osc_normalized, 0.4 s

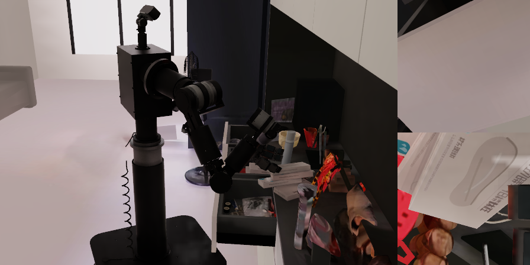R 433 -435 89, 73 -49 -47, -55 -83 1, 49, tips -104 -52 140, -138 -145 126, -83 -128 133, -60 -147 126. L 484 415 -83, 91 29 -30, 29 -96 -4, 114, tips -112 41 144, -161 174 130, -135 196 130, -109 215 121. Base. Camera -486 -1760 821, 36 87 -34, 92 -39 0

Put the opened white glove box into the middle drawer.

[-0.011, 0.011, 0.017, 0.005, 0.013, -0.004, 0.20, 0.000, 0.000, 0.000, 0.000, 0.000, 0.000, 0.011, 0.015, -0.005, 0.005, 0.008, -0.003, 0.000, 0.000, 0.000, 0.000, 0.000, 0.000, -1.00, 0.000, 0.000, 0.000, 0.000, 0.000, 0.000, 0.000, 0.000, 0.000, 0.000, 0.000, 0.000, 0.000, 0.000, 0.000]
